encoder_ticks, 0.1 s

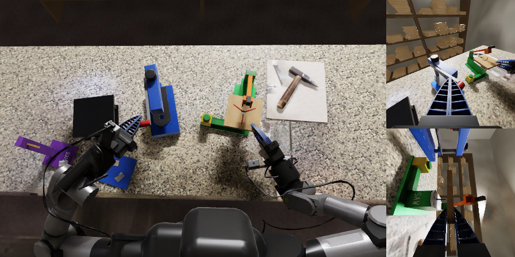R joints -48 -93 86 -132 77 51 -35, 431 -184 148, 85 53 0, 0 0 100, 14. L joints -1 64 36 -138 84 54 87, 413 223 283, 80 -54 -26, -56 -83 0, 0. Camera 147 1 1083, 28 5 -96, 2 -100 -4
1506,988,3028,550,2925,2632,1647,14,2033,2774,2460,478,3004,2667,3034,0

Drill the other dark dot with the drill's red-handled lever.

1512,996,3030,558,2931,2637,1647,0,2033,2774,2460,478,3004,2667,3034,0
